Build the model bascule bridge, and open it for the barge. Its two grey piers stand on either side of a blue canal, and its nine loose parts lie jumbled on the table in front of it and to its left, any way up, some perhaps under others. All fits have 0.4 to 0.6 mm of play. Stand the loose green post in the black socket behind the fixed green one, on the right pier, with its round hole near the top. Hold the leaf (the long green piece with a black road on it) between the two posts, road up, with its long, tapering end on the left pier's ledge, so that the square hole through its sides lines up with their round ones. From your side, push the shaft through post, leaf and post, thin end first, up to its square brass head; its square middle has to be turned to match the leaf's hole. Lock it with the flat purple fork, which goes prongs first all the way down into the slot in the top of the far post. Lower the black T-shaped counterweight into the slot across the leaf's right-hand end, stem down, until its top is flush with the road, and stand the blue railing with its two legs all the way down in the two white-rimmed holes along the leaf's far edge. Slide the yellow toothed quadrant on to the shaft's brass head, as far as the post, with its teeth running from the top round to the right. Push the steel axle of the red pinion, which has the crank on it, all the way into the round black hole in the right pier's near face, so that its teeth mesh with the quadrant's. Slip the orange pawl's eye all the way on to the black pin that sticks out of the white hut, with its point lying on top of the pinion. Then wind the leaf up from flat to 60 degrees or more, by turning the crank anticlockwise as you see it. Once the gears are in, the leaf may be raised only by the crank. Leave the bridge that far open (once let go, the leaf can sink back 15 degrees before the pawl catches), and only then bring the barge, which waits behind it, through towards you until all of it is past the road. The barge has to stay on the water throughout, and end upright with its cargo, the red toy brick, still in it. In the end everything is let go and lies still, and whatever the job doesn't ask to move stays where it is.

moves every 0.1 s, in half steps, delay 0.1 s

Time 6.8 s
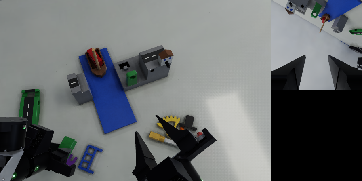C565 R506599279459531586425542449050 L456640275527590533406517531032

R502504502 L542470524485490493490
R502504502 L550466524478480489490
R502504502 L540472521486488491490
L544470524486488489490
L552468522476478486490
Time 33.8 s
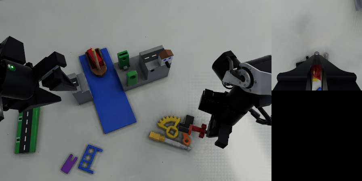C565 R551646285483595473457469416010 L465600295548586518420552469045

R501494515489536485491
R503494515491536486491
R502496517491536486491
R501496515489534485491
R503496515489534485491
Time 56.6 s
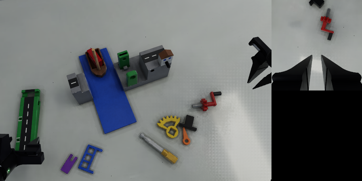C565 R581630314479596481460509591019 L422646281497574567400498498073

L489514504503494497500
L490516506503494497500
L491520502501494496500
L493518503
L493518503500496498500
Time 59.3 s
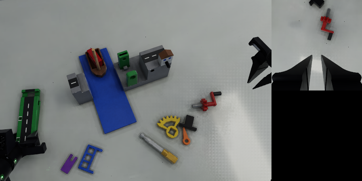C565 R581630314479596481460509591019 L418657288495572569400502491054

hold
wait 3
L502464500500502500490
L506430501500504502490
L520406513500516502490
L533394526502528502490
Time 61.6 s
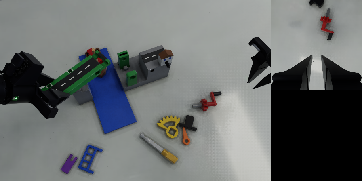C565 R581630314479596481460509591019 L458617310548580536434506575054

L542504540497524495490
L547514546497528495490
L545510545499526494490
L542514542497524493490
L538516539497522493490
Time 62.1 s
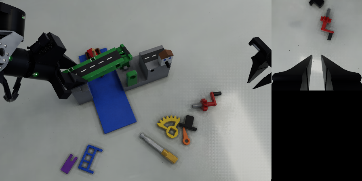C565 R581630314479596481460509591019 L466620319557578524450510586054

L536516539499520496490
L530514531499518496490
L520516519499510496490
L510518510500504498490
L507518504498504498490
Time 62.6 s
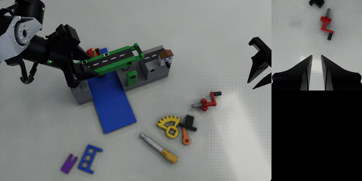C565 R581630314479596481460509591019 L472625326561577517460512591054

L508514502
L508512502
L506510501
L506512501500504498490
L506512499
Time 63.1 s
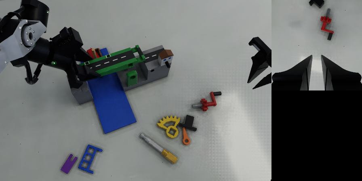C565 R581630314479596481460509591019 L473628327562577516462511592054

L504506499
L504502499
L504496499
L504496499
L504496499
L504494499
L502496498
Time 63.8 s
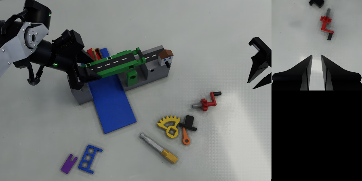C565 R581630314479596481460509591019 L473630327563576515462512592054

L502496498
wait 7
L494504499
L490506498500498500490
L490510498
L494514499
L495516503
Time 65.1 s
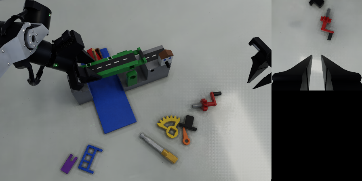C565 R581630314479596481460509591019 L473630326563576516463512592054

L495518505
L494518507
L492514506
L495516505507500504490
L500516502513500505490
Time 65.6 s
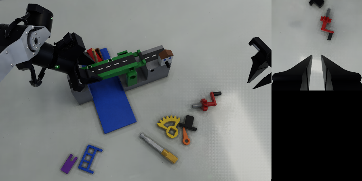C565 R581630314479596481460509591019 L473633328562576518463509592054

L501518494513500507490
L499520494509498506490
L499520494505498503490
L499520494
L499520496
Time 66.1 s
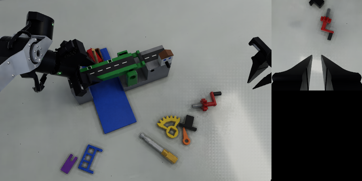C565 R581630314479596481460509591019 L473636327560576523462501593054

L498520498499500504490
L498516500
L500512500
L498510498
L498508498
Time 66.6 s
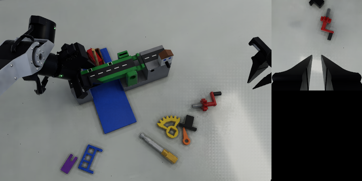C565 R581630314479596481460509591019 L472638327559577523462502592054

L500506500
L500504500
L498504500
hold
hold
R484504488504484501518
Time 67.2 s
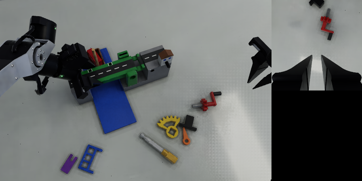C565 R581630314479596481460509591019 L472638327559577523462501592054

R471508475508468500518
R460508468510462500510
R462506467510462500500
R464508467510462500500
R464508467510462500500
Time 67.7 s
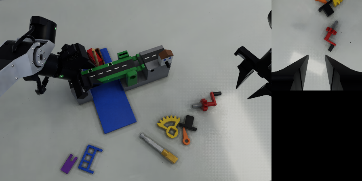C565 R573632308483597483435502576036 L472638327559578523462502592054

R464508467510462500500
R466508468510462500500
R466508468511462498500
R464508467513462499500
R464508467512462501500
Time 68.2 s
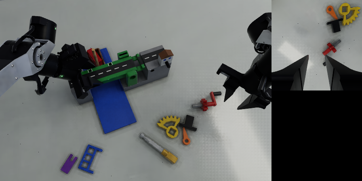C565 R564634301488598487414496551036 L472638327559578523462502592054

R466508468510462500500
R466508468510462500500
R464508469512462501500
R464508467512462501500
R464508467510462500500
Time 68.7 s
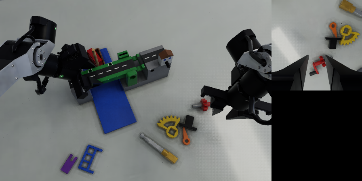C565 R555637292491599493402492516036 L472638327559578523462501593054

R466508468510462500500
R466508470512462501500
R466508468512460501500
R464508467512460501500
R464508469510462500500
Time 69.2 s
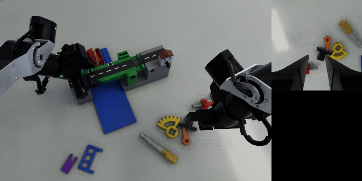C565 R547638286492600498401491486036 L472638327559578523462501593054

R466508470510462500500
R466508470510460500500
R466510468512460503500
R464510469512462503500
R466508468510462500500
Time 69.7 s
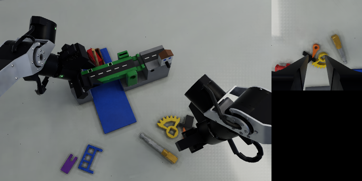C565 R537641278490599505413494451036 L472638327559578523462501593054

R464508467510460500500
R464508469512462501500
R464508469512462501500
R468508470510464502500
R478506481506476501500
